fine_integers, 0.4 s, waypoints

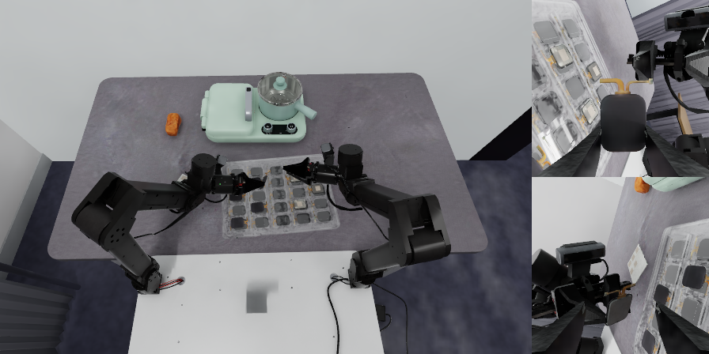R 289 -103 156, 26 94 -21, 27 -28 -92, 54. L 257 -14 127, 13 -95 -28, -35 -31 89, 34. Camera -145 -11 916, 48 -3 -88, -3 -100 2
28854,-10319,15582,-18076,-701,-4394,5438,25734,-1357,12709,18537,-2442,3676,3377

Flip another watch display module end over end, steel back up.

29710,-6194,16863,-16492,1997,-4093,5496,27791,-63,15686,16802,941,3525,2794
